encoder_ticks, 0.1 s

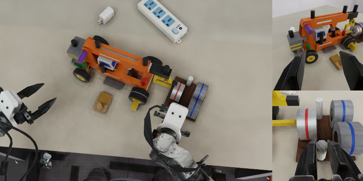R joints -24 -21 40 -17 56 24 -77, 321 -88 46, 84 -24 -48, -27 -96 1, 14. L joints 17 63 27 -2 -57 12 -53, 274 254 162, 75 -62 -21, -64 -77 -1, 48. Camera 60 -6 935, 32 5 -95, 15 -99 0
1776,1811,2506,1860,2681,2317,1174,14,2237,2768,2353,2021,1403,2179,1440,48

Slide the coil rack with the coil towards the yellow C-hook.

1778,1811,2503,1859,2682,2316,1178,27,2226,2763,2342,1997,1388,2208,1494,48
